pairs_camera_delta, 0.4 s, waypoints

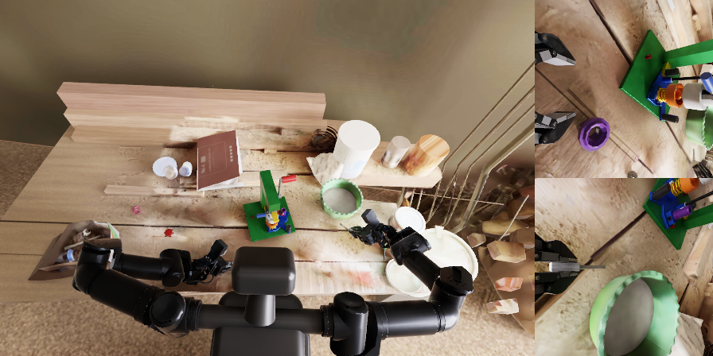R 396 248 1310, -49 5 87, 70 -58 43, 12. L -163 346 1236, 48 -1 87, 71 58 -39, 63. Camera 1276, 2 -56 -83

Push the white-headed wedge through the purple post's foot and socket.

R: position x=-151 y=-52 z=+17 rotation rx=+2.7 ry=-13.8 rz=-15.8 grip=-12 | L: position x=-144 y=-58 z=+30 rotation rx=+0.5 ry=-13.8 rz=-20.0 grip=-1
